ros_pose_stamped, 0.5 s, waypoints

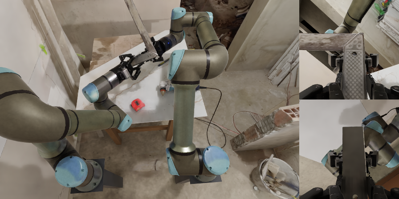R 503 -46 342, -70 69 18, -57 -39 -72, 40. L 490 -10 333, 69 -71 -13, -54 -39 -74, 40. Camera -100 -31 961, 49 -2 -87, -7 -100 -2
right_pose: {position: {x: 0.5028, y: -0.0458, z: 0.3421}, orientation: {x: -0.639, y: -0.016, z: 0.535, w: 0.553}}
right_gripper: {position: 0.0398}
left_pose: {position: {x: 0.4904, y: -0.0101, z: 0.3326}, orientation: {x: -0.511, y: 0.551, z: -0.659, w: 0.017}}
left_gripper: {position: 0.0403}

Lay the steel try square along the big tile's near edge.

right_pose: {position: {x: 0.5028, y: -0.0458, z: 0.3421}, orientation: {x: -0.639, y: -0.015, z: 0.535, w: 0.553}}
right_gripper: {position: 0.0802}
left_pose: {position: {x: 0.4905, y: -0.0101, z: 0.3326}, orientation: {x: -0.511, y: 0.551, z: -0.660, w: 0.017}}
left_gripper: {position: 0.0004}
